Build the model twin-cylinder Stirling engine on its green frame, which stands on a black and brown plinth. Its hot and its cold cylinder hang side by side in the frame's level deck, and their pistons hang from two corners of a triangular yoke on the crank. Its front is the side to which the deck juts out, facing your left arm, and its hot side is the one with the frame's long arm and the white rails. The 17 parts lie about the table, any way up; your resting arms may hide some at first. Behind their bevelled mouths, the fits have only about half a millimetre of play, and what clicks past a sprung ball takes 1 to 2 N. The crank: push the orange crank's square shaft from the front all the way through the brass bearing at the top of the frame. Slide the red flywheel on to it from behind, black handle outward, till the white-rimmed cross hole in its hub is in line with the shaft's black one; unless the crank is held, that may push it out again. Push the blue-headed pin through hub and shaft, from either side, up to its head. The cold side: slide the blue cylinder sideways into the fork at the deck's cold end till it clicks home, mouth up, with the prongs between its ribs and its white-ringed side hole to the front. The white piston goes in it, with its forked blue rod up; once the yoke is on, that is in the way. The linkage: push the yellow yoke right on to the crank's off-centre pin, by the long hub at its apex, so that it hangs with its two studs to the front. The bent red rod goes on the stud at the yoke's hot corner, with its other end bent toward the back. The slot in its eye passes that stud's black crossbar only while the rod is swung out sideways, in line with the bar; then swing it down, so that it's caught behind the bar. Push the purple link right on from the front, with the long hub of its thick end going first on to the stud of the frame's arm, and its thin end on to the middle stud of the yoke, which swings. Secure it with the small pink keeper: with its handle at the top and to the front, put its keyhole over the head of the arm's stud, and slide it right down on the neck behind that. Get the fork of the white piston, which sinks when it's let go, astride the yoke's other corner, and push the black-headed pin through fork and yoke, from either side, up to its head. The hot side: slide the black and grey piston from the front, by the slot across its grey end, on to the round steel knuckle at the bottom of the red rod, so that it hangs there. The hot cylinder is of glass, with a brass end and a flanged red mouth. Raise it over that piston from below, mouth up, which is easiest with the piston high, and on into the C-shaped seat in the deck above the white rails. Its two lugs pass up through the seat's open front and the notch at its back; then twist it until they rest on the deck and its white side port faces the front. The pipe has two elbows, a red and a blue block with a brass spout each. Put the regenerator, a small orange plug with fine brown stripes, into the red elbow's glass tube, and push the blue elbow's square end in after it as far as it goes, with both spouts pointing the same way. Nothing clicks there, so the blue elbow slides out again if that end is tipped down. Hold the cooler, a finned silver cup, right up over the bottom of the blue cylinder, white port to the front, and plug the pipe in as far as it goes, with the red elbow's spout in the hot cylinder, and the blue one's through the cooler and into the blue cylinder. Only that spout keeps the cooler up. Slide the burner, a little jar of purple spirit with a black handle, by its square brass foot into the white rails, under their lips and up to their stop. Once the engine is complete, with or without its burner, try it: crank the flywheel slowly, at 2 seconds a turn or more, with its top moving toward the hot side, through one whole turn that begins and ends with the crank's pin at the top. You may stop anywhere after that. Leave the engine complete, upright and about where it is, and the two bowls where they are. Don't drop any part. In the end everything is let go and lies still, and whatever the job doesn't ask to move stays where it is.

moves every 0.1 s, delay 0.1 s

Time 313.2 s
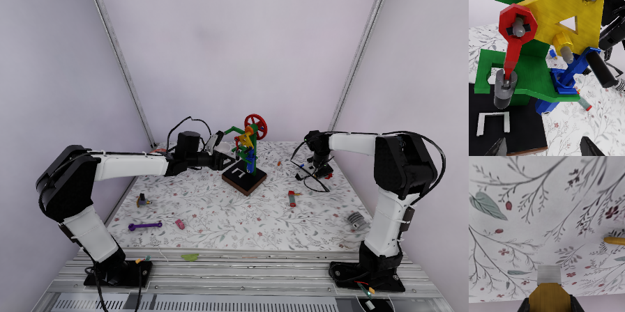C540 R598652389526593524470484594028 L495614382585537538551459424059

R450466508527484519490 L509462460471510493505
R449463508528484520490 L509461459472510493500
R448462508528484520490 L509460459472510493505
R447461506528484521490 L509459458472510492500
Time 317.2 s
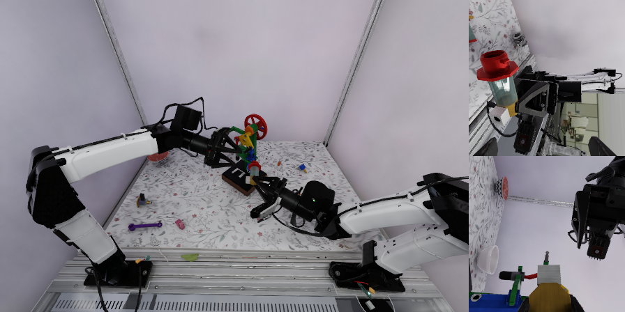C540 R513611348420494560497401485028 L502589353594530483527406479072

R490444491512496519490
R492446493511497518490
R494448494510497517490
R494449495510497517490
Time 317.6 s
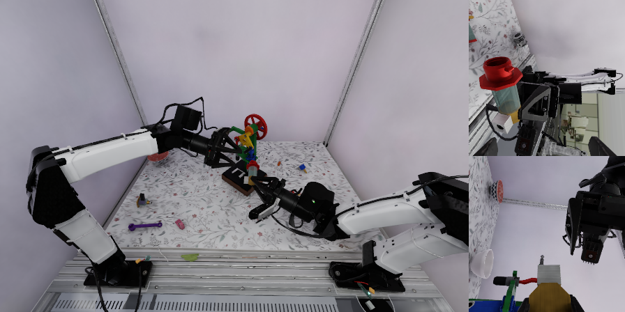C540 R512610347419491558499401483028 L502589353594530483527406479072

R494450495509497516490
R494451495509497516490
R496454494509498515490
R499464494508498513490
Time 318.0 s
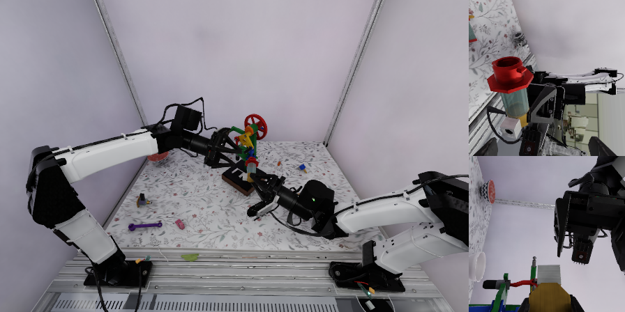C540 R510604347420485557504402480028 L502589353594530483527406479072

R501477495505498509490
R502486498503499506490
R502490499502500504490
R501493499
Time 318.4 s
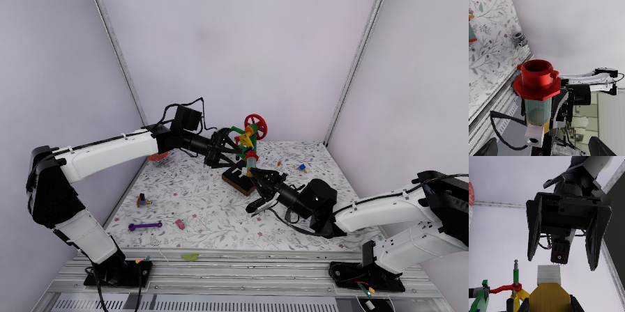C540 R510598346420476556512404476028 L502589353594530483527406479072

R501497500
hold
hold
R500502500
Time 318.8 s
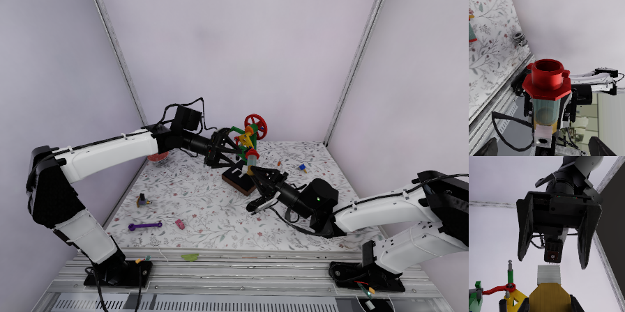C540 R510596346421474555514404475028 L502589353594530483527406479072

R500502500
R500502500
R500502500
R500502500
R500502500
R500502500
R500502500 L506501499
R500502500 L511503498
R500502500 L516505497500501500500
L519507497
L520508499499501501500
L520506500
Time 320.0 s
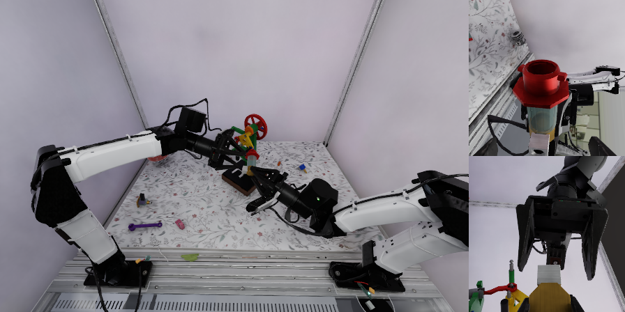C540 R510597346421475556513404475028 L506590352593530482526406478072

L519502501
L518497501
L516494502
L512490503
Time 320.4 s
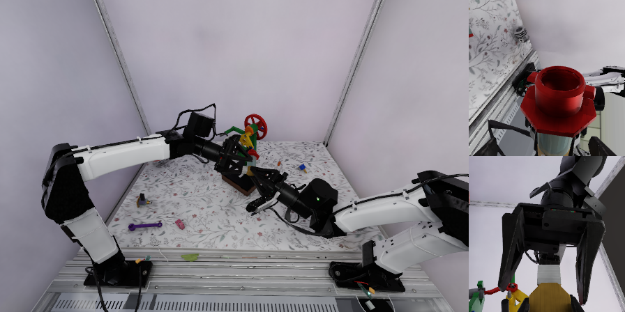C540 R510597346421475556513404475028 L510595350593532480528406479072

L511490503
L511490503
L513492502
L514492502
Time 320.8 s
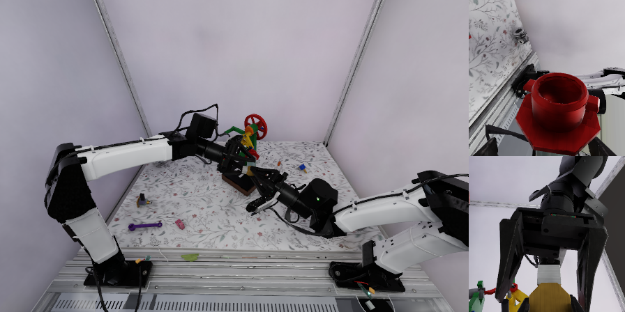C540 R510597346421475556513404475028 L513595350593532480528406478072

L511492502
L508490503
L505489503
L505489503
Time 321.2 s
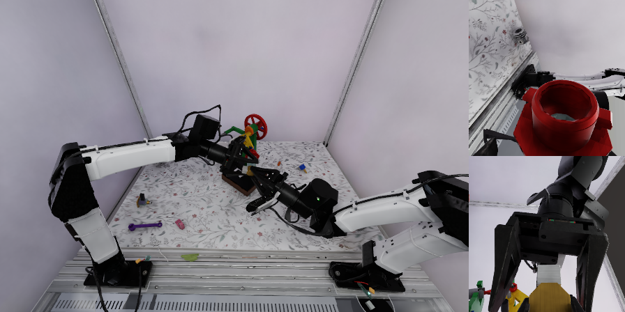C540 R510597346421475556513404475028 L515596350593532480528406478072

L505489503
L504489503
L504491502
L502495501
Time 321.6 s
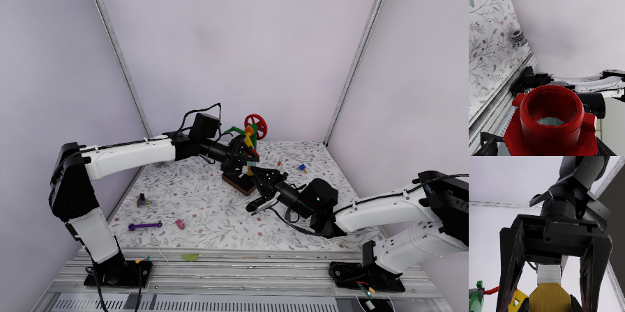C540 R510597346421474556513404475028 L515594350593531481527406478072

hold
hold
hold
L500500500500500501460
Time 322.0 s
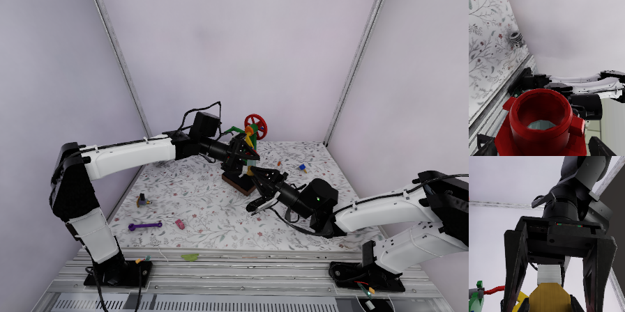C540 R510597346421474556513404475028 L516593351593531482527406478072

L500500500500500500460
L500500500500500501460
L499501499500501501466
R499503500 L499501499500501500470
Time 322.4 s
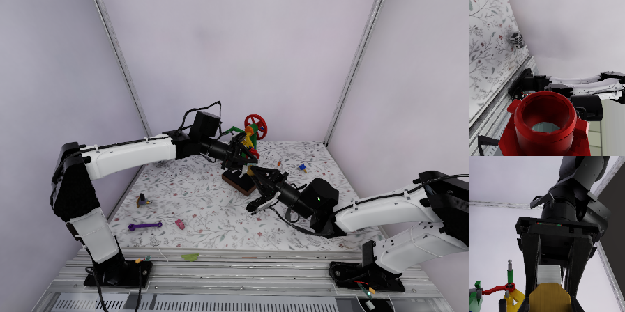C540 R510596346421474556514404475028 L516593351593531482527406478030

R499503500 L499501499500501500470
R499503501 L499501499500501500470
R499503500
R499503500
R499503500
R499503500
R499503500
R499503500
R499503500
R499502500
R499502500
R499502500
R499502500
R499502501
R499502501
R499501500500499500540 L500501499
R500500499500499500540 L500500500
R503501497500500500540
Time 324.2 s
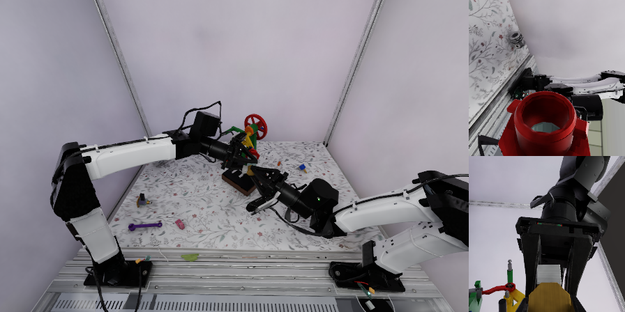C540 R510596346421474556514404474047 L516594351593531481527406477030

R507502495500500500511 L501496503
R512504492500500500507 L501493503501498498490
R517505489 L501492503501498498490
R525505483 L501492502501498498490
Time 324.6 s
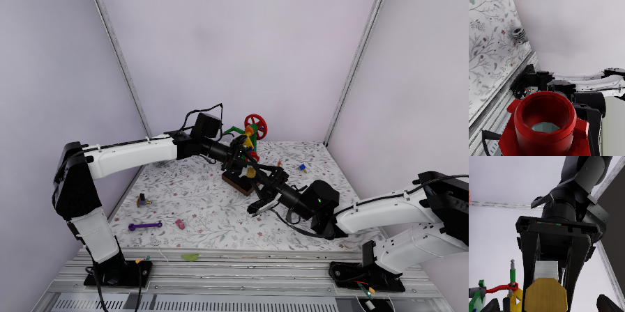C540 R511598345421475555513404475075 L516595350592532480528407478030

R532505478 L501492503501498498490
R527505489494501505500 L494500510507498495490
R519503504487502508500 L487508519514499493490
R509503518480503511495 L481517524521501491490
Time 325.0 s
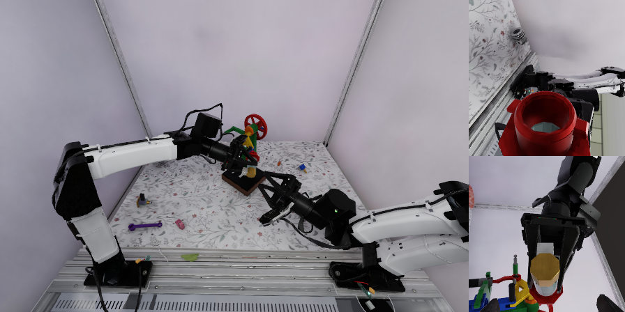C540 R518599339420474554515404476075 L516596351593532480527407476030

R506508523476502512495 L476518530526501490490
R505509528473503512494 L478513530530503488490
R504509530472503513500 L481510527532504487490
R503506530472503513495 L484511526533505487490
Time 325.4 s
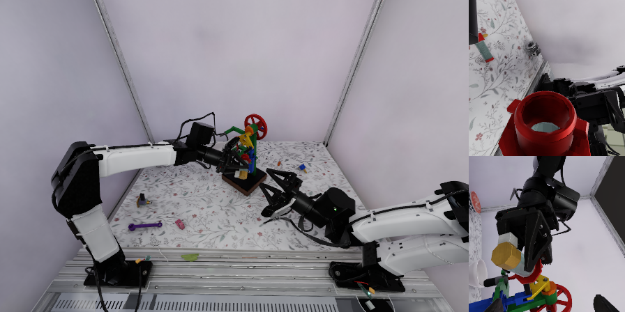C540 R520601343423477559525403495069 L509605359594531486523411461030

R503506529472503514500 L486515526533505488490
R503507529472503513495 L488519528533504490490
R503508529472502513500 L489524529532503491490
R503509529472502513500 L490527529532503492490
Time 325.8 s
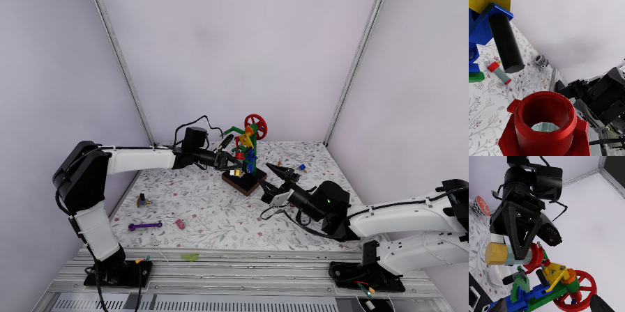C540 R520602349426482565537409517063 L505610367596525490513424437030

R503509529472502513500 L490527529532503492490
R501510526472501513495 L490527529532502493490
R501509526472501513495 L490527528532502493490
R501509525472501513494 L490528527532501494490
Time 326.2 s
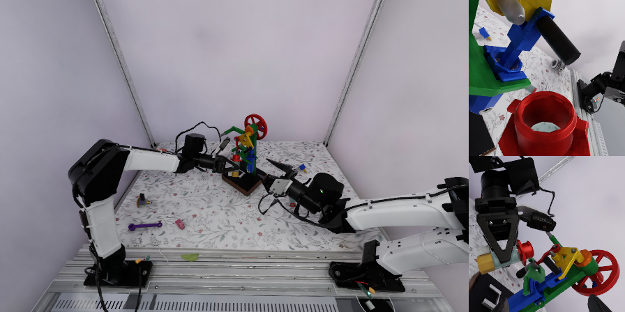C540 R521603356430490570548420537059 L502620375597522494508442419030

R501510525472500513500 L490529528533501494490
R501510524472500513495 L489532528533501494490
R501511524472500512500 L488534528533501495490
R500510522472499512495 L487535527532500495490
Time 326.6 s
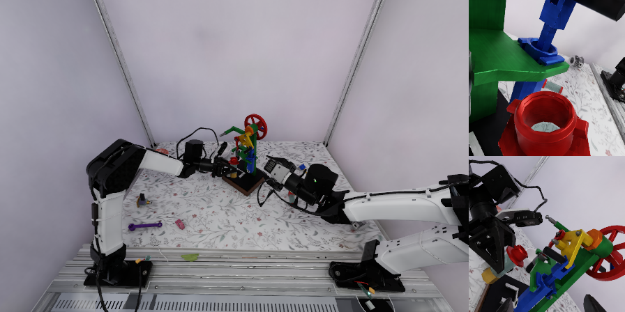C540 R521604363432498573558438552053 L500630383598518498505466406030

R500509520474499511500 L487531524530500496490
R500509516478499509500 L490522519525500496490
R500510516478499510500 L493510512518500497490
R500509518476500510500 L496499507513500497490
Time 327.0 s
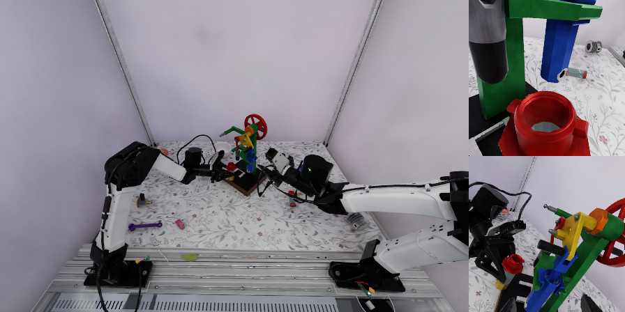C540 R522606368432507573564456564049 L496642389599517502504487401030

R501507520476500511495 L498494504509500498490
R501505519477500511495 L497494504506500498490
R501506515480500510500 L497497504504499499490
R500507509485499506500 L497497504
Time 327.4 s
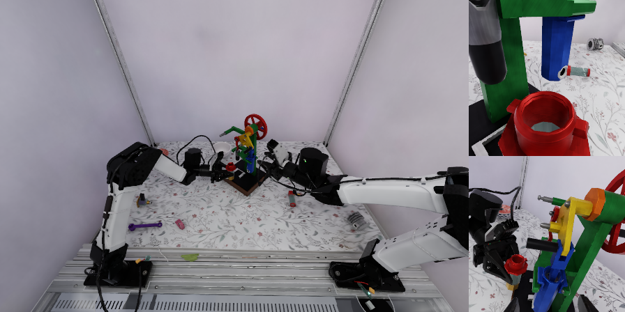C540 R522607373431514571568476570045 L496641389599515502503495400030

R500505508487499505500 L497498504
R501502509488499505500 L497499503
R502500512487500506500 L498500502
R502500512487501506500
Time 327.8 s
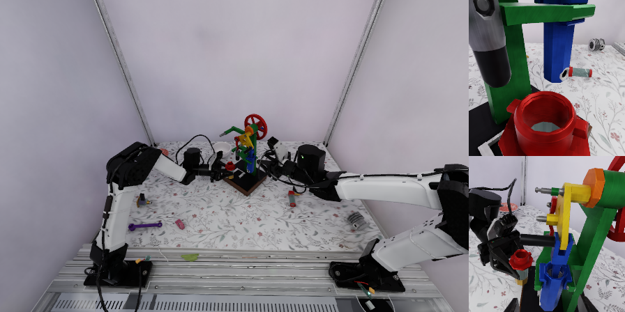C540 R521609375430519569568488572045 L496640390599514503503497400030

R501501510488500505500
R501501506491500504500
R502501505494500502500
R502500503496500501500
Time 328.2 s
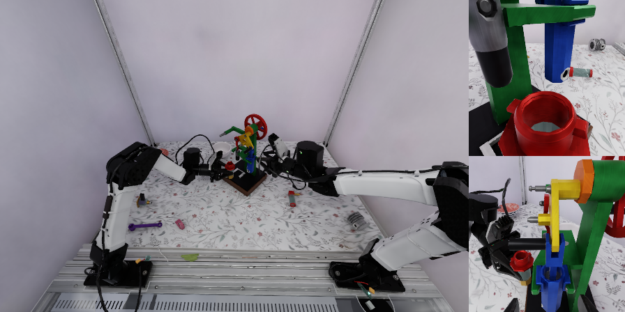C540 R521609377430522568569497572045 L495640390599514503504498400030

R502499503
R502498504
R502498504
R502497504
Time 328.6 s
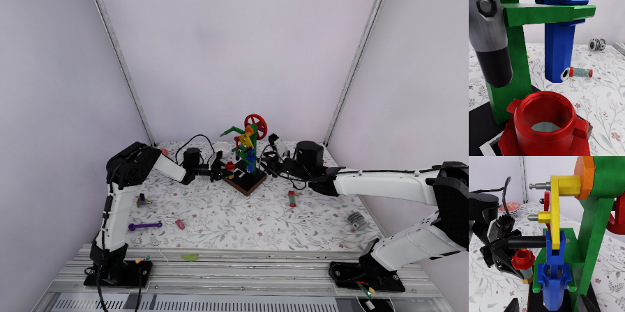C540 R521609377429523567569499573045 L495640390599514503504498400030

R501498502
hold
hold
hold
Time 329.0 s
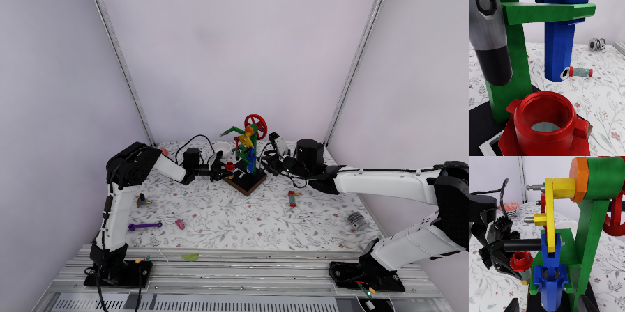C540 R522609378430523567569500572045 L495641390599514503504497400030

hold
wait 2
R493501509501499499500
R487502515
R483504519500498498500
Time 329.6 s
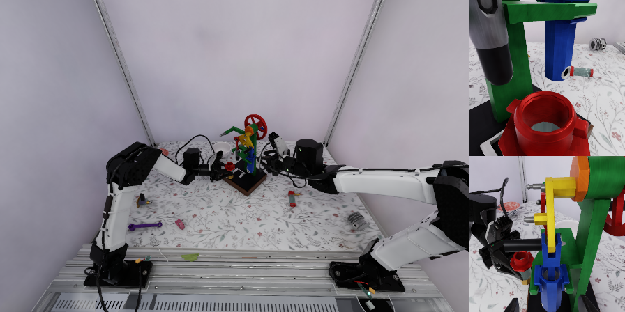C540 R521609379429524567569500573045 L495641390599514504504497400030

R486504515
R489500511
R491500508
R492501507
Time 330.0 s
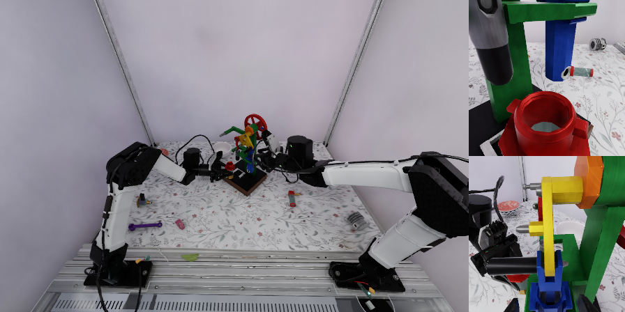C540 R516610384429525566568500573045 L495641390599514504504497400030

R494502505
R494500504
R493499504
R492498505
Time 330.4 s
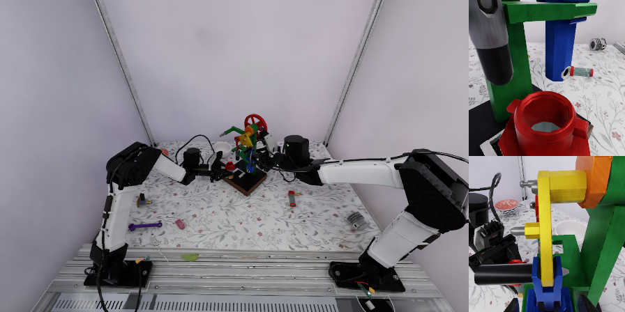C540 R515612386429526566568501573045 L495641390599514504504497400030

R491499505
R493498503
R494496501503499500500
R496495499503499500500
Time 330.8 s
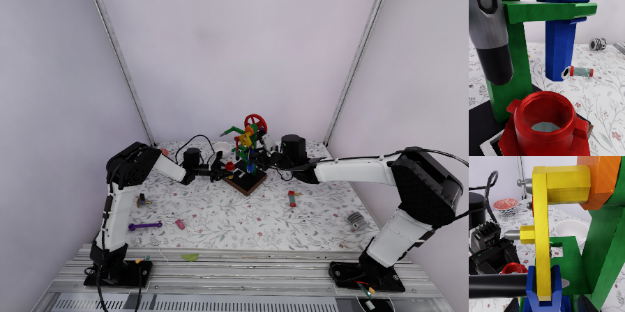C540 R513613388429527565568501573045 L495641390599514504504497400030

R496494499503499500500
R496495498503499500500
R496496498503499500500
R497497498
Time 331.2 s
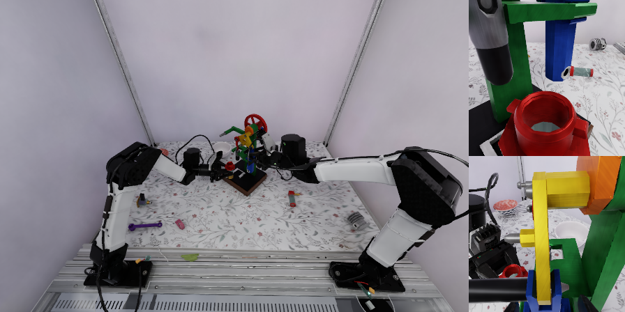C540 R513612388429527565568501573045 L495641390599514504504497400030

R498497499
R499497500
hold
hold
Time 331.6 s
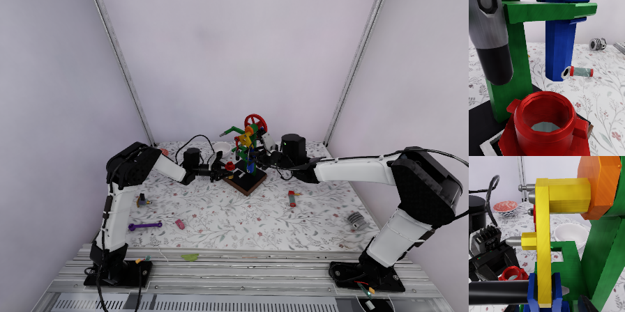C540 R513612388429525566568499574045 L495641390599514504504497400030

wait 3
R501502500
R501502500
R500502500
R501502500
R501502500499500500495
R501502500499500500495
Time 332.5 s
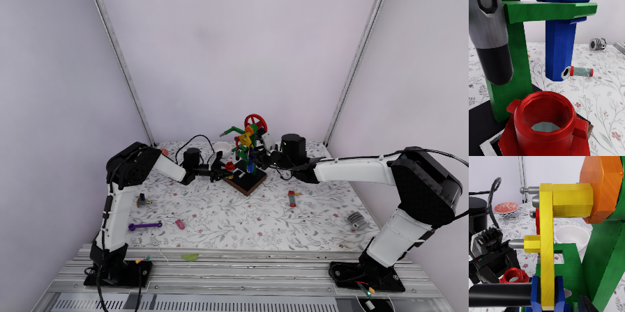C540 R513611388429525566568499574044 L495641390599514504504497400030

R501502500499500500494
R500502500499500500494
R500502500499500500494
R500502500500500500494
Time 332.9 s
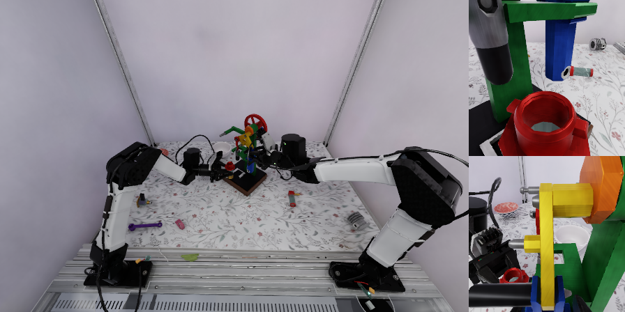C540 R513611388429525566568499574036 L495641390599514504504497400030

R501502500500500500494
R500501500500500500494
R500501499500500500494
R500501499500500500494
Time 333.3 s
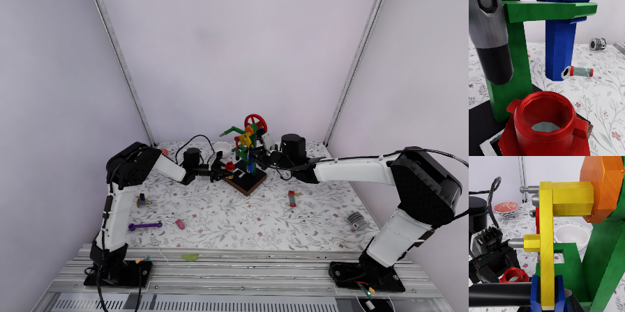C540 R513611388429525566568499574027 L495641390599514504504497400030

R500501499500500500494
R501501500500500500494
R501501500500500500494
R501501500500500500494
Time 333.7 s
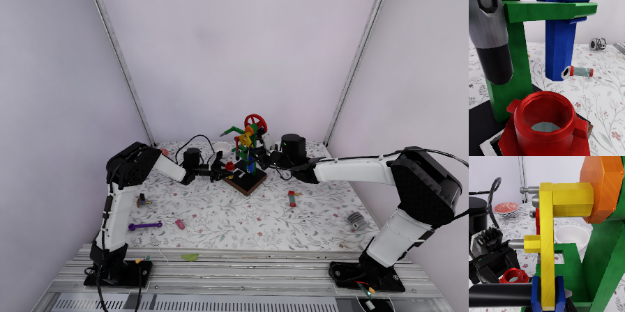C540 R513611388429525566567499574019 L495641390599514504504497400030

R500501499500500499494
R500501499500500499495
R500502499500500500495
R501501500499501500507
